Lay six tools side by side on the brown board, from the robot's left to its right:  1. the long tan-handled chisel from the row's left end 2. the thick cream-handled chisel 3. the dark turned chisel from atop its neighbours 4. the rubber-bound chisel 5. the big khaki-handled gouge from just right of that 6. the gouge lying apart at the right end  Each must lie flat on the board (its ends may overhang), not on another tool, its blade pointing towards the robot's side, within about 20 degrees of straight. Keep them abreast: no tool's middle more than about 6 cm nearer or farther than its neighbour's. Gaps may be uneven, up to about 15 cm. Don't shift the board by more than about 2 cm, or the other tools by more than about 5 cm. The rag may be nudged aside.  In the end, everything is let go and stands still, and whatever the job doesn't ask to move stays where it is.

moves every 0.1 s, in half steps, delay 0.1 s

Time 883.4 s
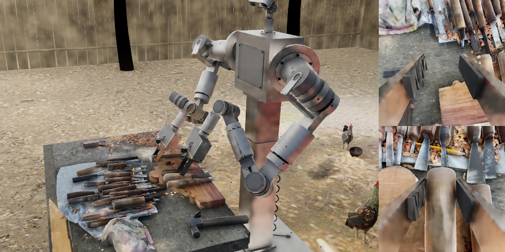C520 R458714703445582482469500595035e519687786 L491687614450586491483500598041e561680577

R499516502
R500512500
R500510500
R500506500498502499514e489502507
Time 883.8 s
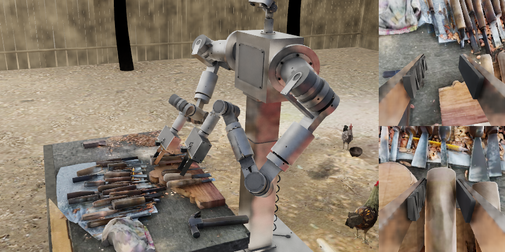C520 R457717703446582482469500595035e519687787 L491687614450586491483500598041e561680577

R502502501498502499512e488502504
R499500502500500500506
hold
hold
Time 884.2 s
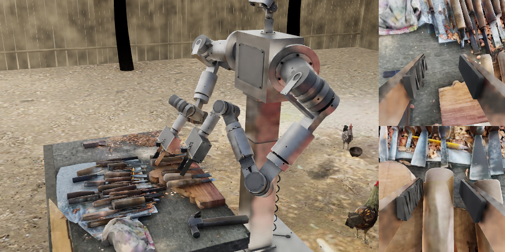C520 R458717703446582482470501595047e518688788 L491687614450586491483500598041e561680577

hold
hold
R500492500
R500484500
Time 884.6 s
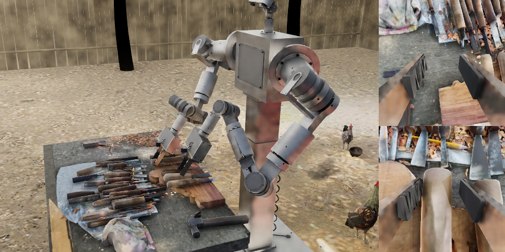C520 R458717703446582482470501595046e518687787 L491687614450586491483500598041e561680577

R492460497
R487440495501500498500
R460438488503500491490
R433442480504502482490
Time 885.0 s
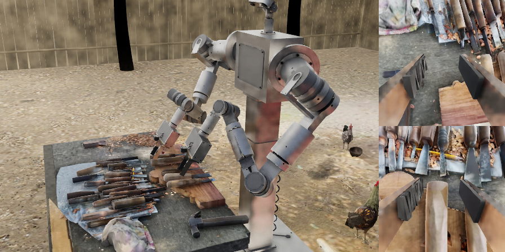C520 R455708703448584483470500595044e514684783 L491687614450586491483500598041e561680577

R454464486501502490495
R489488494e479490493
Re490498503
hold
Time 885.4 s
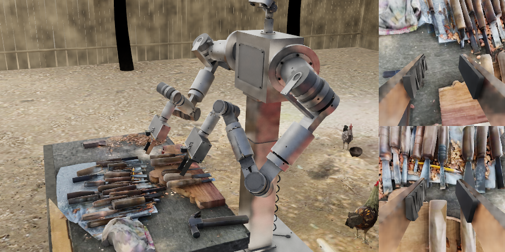C520 R448702701453587485471501596037e506678777 L491687614450586491483500598041e561680577

hold
hold
R489506496e492496497
R457522483e477488494
R425540473502500501500e460480492
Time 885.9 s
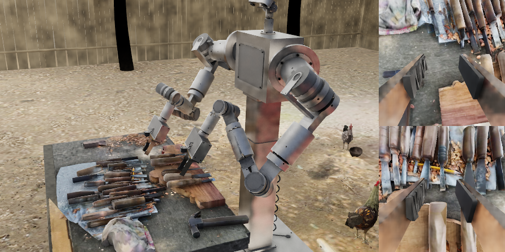C520 R447703700453587485471501596037e506678777 L491687614450586491483500598041e561680577

R406550471e450472491
R404554477e450472493
R420546486e457476495
R449528495e473484497
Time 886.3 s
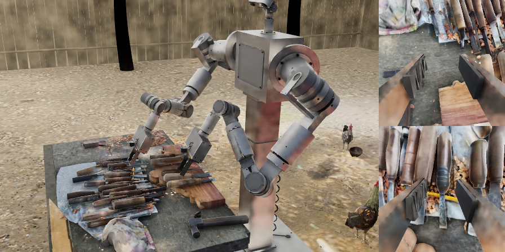C520 R427715694452587485470500595037e496672775 L491687614450586491483500598041e561680577

R481510500e490494499
hold
hold
hold
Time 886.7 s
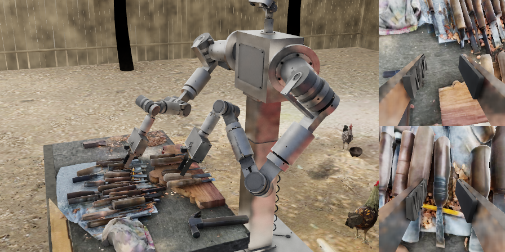C520 R423717693452587485471500596037e493671775 L491687614450586491483500598041e561680577

hold
R500512500
R500524500500496500500
R500518500
R499516502
R500520500
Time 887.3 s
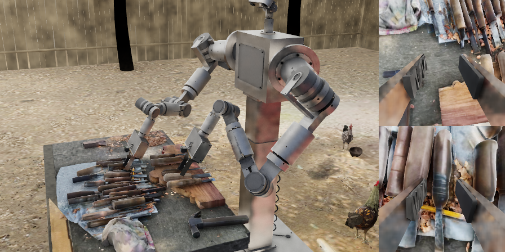C520 R423720693453587484469500595037e493672776 L491687614450586491483500598041e561680577

R502522501
R500520500
R500516500
R500514500
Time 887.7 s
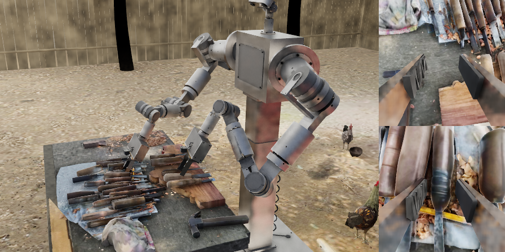C520 R423725693453587484469500595037e494672777 L491687614450586491483500598041e561680577

R500512500
R499510502
R499506502500500500463
R500502500500500500463
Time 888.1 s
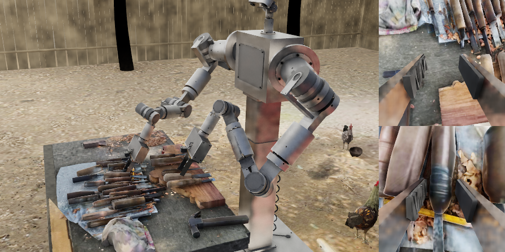C520 R423727693453587484469500595031e494673777 L491687614450586491483500598041e561680577

R500500500500500500476
R500500500500500500476
R500500500500500500476
R500492500
R500484500
R503460499
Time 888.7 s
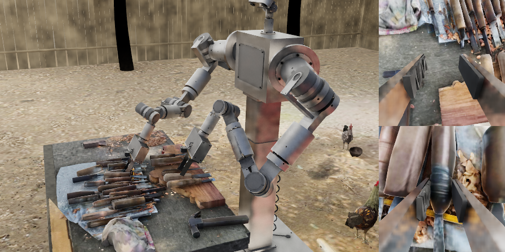C520 R423726693453587484469500595024e494673777 L491687614450586491483500598041e561680577

R503440499
R530436500
R557438501
R571446502
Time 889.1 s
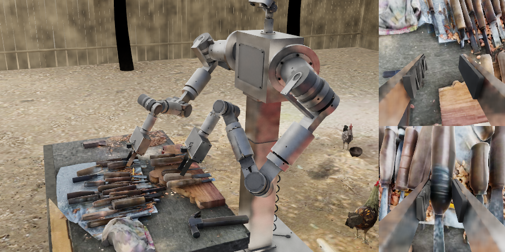C520 R427714694453587485469500595024e495672776 L491687614450586491483500598041e561680577

R576450501
R578450502
R578450502
R576450501
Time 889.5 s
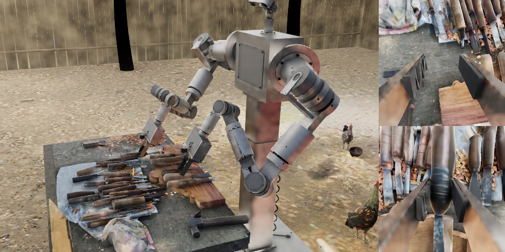C520 R444703695453587485469500595025e502674774 L491687614450586491483500598041e561680577

R576450501
R544470501e505498493
R511492498e489498500
hold
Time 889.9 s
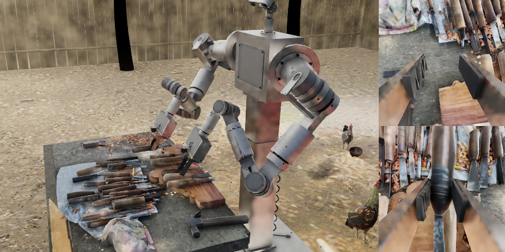C520 R455695695453587484469500595025e507674772 L491687614450586491483500598041e561680577

hold
hold
R538528501502502501490e529516508
R625584506e589548530
R693614511e631564549
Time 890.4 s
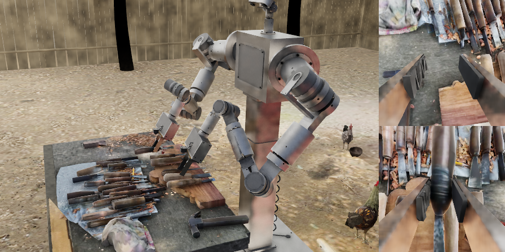C520 R462700696452586485470499595025e510676774 L491687614450586491483500598041e561680577

R668586511498498499490e612546544
R578536507e550518520
R516508502
hold
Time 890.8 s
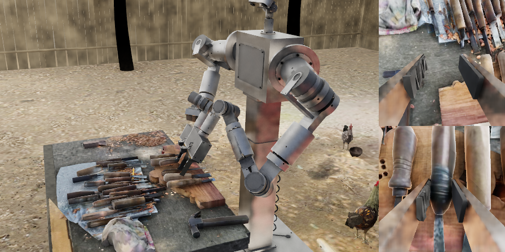C520 R488714697452586484469500595025e528685781 L491687614450586491483500598041e561680577

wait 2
R500510500
R502520501501502498490
R501520503
R500516500e479502505
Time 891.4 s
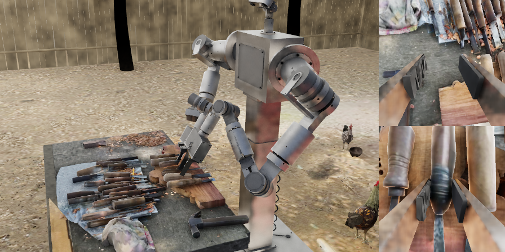C520 R488717697453587485470500595025e528685781 L491687614450586491483500598041e561680577

R500512500e475502504
R496508501
R500504500500500500514
R500502500500500500511
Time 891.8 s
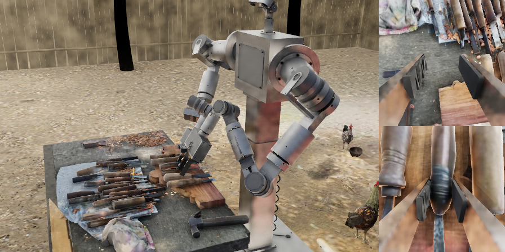C520 R488719697453587485470500595027e525685782 L491687614450586491483500598041e561680577

R500500500500500500505
hold
hold
hold
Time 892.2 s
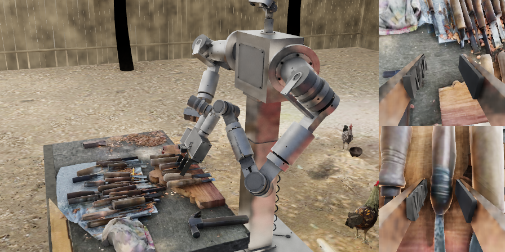C520 R488719697453587485470500595036e525685782 L491687614450586491483500598041e561680577

hold
R500492500
R500484500
R490458503
R482434504e459482479
R450432510e436480484
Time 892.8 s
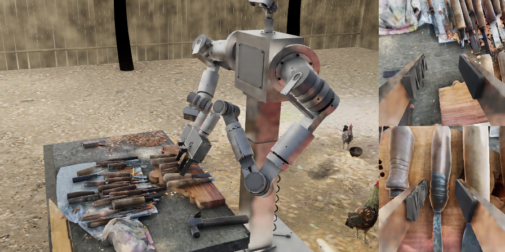C520 R487714698453587485470500595036e524684781 L491687614450586491483500598041e561680577

R419436518
R412440522
R411440524
R411440524
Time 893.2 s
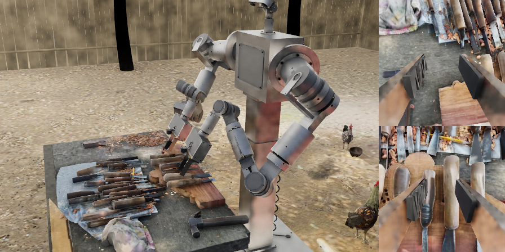C520 R471699702453587485470500595036e509680778 L491687614450586491483500598041e561680577

R412440522
R448464514
R486490504
hold
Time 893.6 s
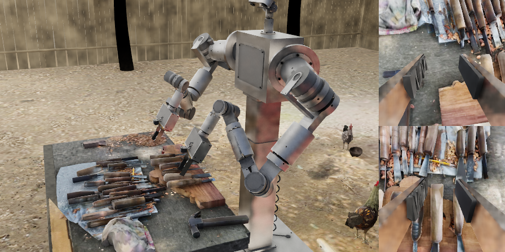C520 R458690705453587485470500595036e499676777 L491687614450586491483500598041e561680577

hold
hold
hold
hold
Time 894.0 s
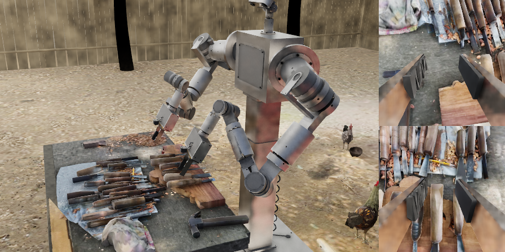C520 R458690705453587485470500595036e499676777 L491687614450586491483500598041e561680577

hold
hold
hold
hold
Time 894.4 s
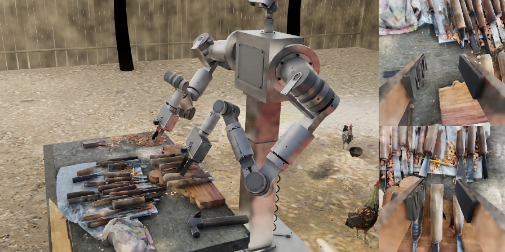C520 R458690705453587485470500595036e499676777 L491687614450586491483500598041e561680577

hold
hold
hold
hold
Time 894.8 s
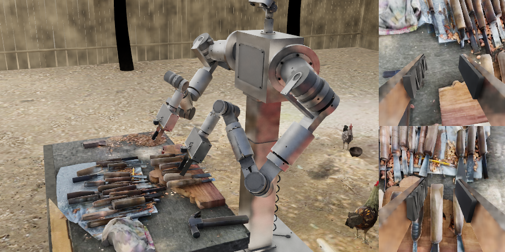C520 R458690705453587485470500595036e499676777 L491687614450586491483500598041e561680577

done
